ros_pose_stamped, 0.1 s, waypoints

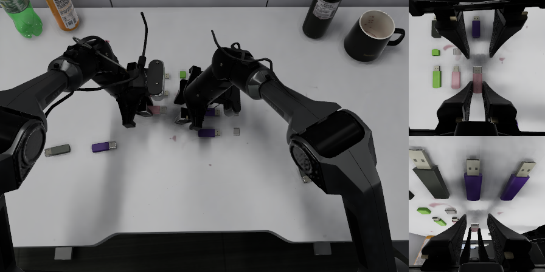R 388 35 25, -3 48 -88, -100 -2 2, 42. L 392 110 30, 0 -35 -94, -100 0 0, 19. Camera 0 -1 852, 37 -2 -93, 0 -100 2
right_pose: {position: {x: 0.3882, y: 0.0349, z: 0.0254}, orientation: {x: -0.688, y: 0.681, z: 0.186, w: 0.166}}
right_gripper: {position: 0.0418}
left_pose: {position: {x: 0.3922, y: 0.1102, z: 0.0305}, orientation: {x: 0.695, y: -0.697, z: 0.124, w: 0.126}}
left_gripper: {position: 0.0190}

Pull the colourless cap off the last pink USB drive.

right_pose: {position: {x: 0.3948, y: 0.0501, z: 0.0263}, orientation: {x: -0.677, y: 0.688, z: 0.183, w: 0.185}}
right_gripper: {position: 0.0419}
left_pose: {position: {x: 0.3935, y: 0.1093, z: 0.0230}, orientation: {x: 0.696, y: -0.696, z: 0.127, w: 0.123}}
left_gripper: {position: 0.0073}
